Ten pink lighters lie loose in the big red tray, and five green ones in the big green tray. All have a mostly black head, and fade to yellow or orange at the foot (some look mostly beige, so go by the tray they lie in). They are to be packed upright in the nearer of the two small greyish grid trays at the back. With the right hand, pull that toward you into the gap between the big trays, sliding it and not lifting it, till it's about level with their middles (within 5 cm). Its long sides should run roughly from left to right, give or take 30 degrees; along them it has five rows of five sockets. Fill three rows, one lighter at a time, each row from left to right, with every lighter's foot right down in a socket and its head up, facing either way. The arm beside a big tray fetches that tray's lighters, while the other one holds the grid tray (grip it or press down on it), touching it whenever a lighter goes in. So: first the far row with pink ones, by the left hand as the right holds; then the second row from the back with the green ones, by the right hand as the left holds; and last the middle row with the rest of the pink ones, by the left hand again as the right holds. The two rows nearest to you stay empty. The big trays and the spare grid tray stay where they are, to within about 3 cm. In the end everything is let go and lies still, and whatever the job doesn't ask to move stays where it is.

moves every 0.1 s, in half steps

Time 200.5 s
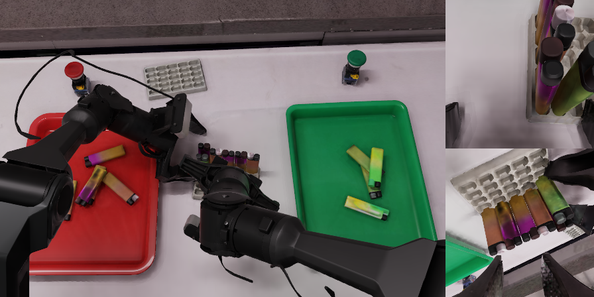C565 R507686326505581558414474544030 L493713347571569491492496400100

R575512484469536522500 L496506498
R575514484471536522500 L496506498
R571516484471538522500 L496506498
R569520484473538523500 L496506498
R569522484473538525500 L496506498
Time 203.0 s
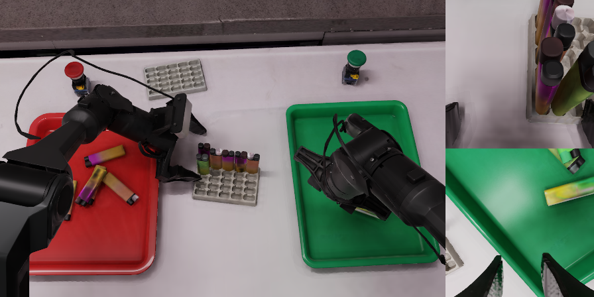C565 R548688318503598520579510440030 L493713347571569491492496400100

R542526498487546527500 L496506498
R540526498487546527500 L496506498
R536528500489548527500 L496506498
R536528500489548527500 L496506498
R534528502488548529500 L496506498
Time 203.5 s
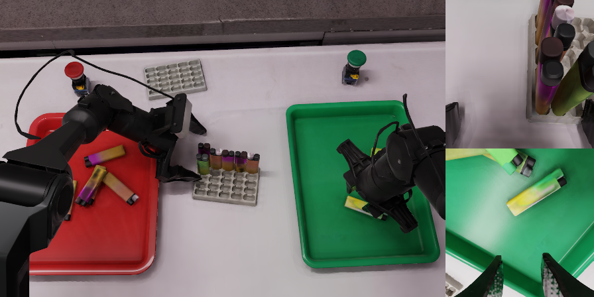C565 R561691316494599511553512416030 L493713347571569491492496400100

R532526504490548530500 L496506498
R528526505492550530500 L496506498
R528528505492550530500 L496506498
R526528507492550532500 L496506498
R526528509492550532500 L496506498
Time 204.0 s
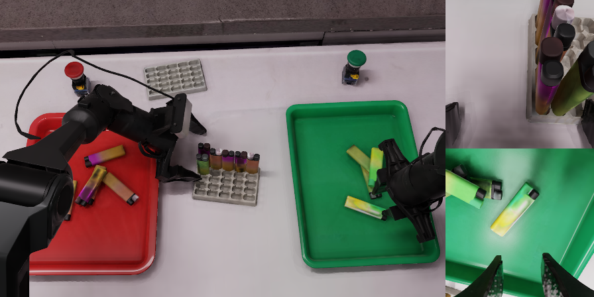C565 R570693314483598509523513404030 L493713347571569491492496400100

R522530509492550534500 L496506498
R522534507490552534500 L496506498
R518536507492552536500 L496506498
R516534509492552536500 L496506498
R505528512495538528500 L496506498
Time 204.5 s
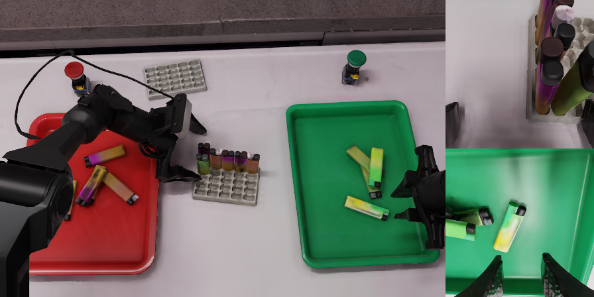C565 R577696313472595512495511401030 L493713347571569491492496400100

R503528514495536528500 L496506498
R501528514495536528500 L496506498
R499528512495536528500 L496506498
R497528514495534528500 L496506498
R495528514495532526500 L496506498
